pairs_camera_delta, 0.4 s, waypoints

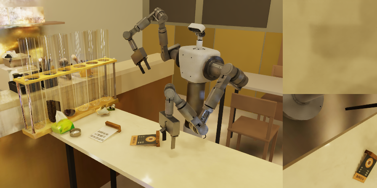R 39 -197 2131, 46 89 -4, 43 -25 -87, 94. L 162 290 1535, 2 94 35, -41 -31 86, 94. Base. Camera 889, 0 -94 -34

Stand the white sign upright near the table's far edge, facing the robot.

R: position x=+0 y=+0 z=+0 rotation rx=+0.0 ry=+0.1 rz=-0.1 | L: position x=+0 y=+0 z=+0 rotation rx=+0.0 ry=+0.0 rz=+0.1 | base forward=+14 left=+13 turn_left=+0.3
